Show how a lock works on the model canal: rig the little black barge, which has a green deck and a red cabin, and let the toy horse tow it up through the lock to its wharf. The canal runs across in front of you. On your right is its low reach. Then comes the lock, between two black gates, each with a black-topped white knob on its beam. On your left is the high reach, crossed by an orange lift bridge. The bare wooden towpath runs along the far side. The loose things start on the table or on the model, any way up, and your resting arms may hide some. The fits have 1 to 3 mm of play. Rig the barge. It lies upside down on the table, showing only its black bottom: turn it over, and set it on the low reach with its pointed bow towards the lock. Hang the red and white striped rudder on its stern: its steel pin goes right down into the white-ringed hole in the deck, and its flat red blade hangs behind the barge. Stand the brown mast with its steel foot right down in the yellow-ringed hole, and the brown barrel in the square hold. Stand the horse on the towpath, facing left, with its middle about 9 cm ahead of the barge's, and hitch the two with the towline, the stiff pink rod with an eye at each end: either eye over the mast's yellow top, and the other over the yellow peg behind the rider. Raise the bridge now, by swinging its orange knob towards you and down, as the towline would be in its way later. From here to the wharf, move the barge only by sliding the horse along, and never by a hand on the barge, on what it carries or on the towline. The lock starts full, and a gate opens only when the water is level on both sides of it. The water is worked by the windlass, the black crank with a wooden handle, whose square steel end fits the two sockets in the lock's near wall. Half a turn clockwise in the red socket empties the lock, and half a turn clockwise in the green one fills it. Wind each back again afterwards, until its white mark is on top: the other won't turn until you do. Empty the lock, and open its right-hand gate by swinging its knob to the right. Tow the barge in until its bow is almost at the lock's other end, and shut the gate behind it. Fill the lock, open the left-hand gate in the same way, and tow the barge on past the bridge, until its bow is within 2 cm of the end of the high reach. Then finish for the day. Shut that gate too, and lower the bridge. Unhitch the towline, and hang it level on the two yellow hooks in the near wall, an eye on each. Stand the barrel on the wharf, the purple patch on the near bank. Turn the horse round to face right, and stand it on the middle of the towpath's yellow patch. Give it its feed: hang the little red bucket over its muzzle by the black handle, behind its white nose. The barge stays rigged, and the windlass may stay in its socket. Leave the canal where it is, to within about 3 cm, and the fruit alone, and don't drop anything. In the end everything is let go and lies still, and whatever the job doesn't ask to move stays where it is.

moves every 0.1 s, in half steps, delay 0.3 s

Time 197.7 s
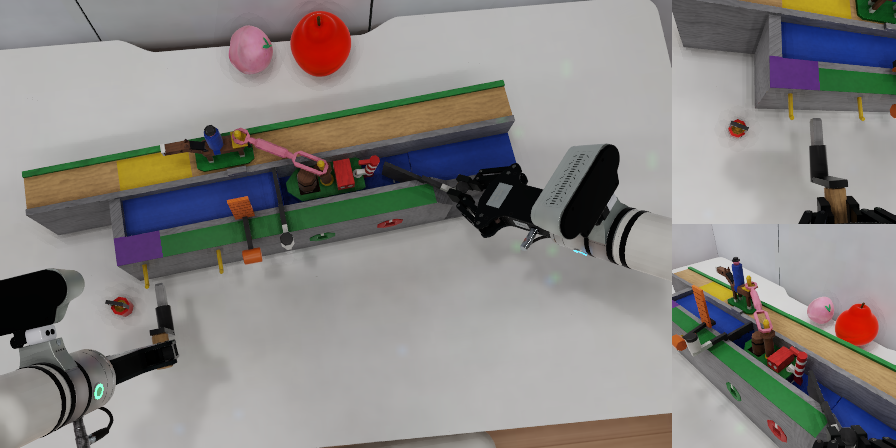C576 R536700316436564543555500583015e622632241 L452698268522594524594473521016e399585225

R481498482
R479498484
R478496486
R483496491
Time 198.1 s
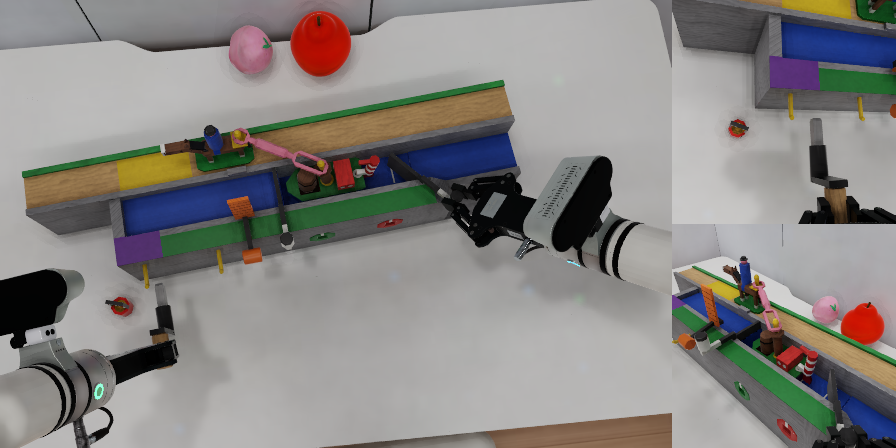C576 R534700313436564543555499583015e622633239 L452698268522594524594473521016e399585225

R485496493
R483496493
R485496493
R485494495
